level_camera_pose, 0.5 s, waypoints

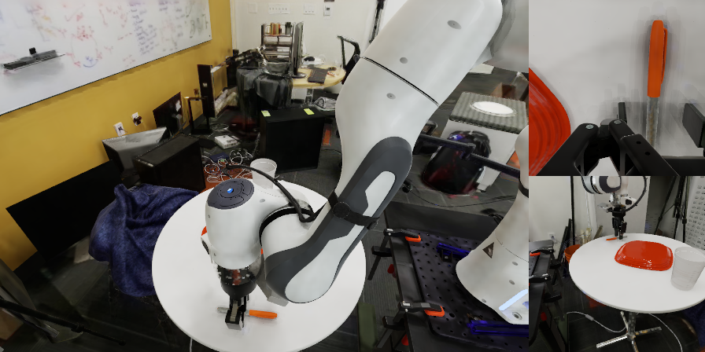R -42 585 295, 1 100 0, -14 0 -99, 55. Camera 601, 1 58 81, 100 -1 0
R489646324501600500486500401055

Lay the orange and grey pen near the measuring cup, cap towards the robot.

R489646324501600501486501401056
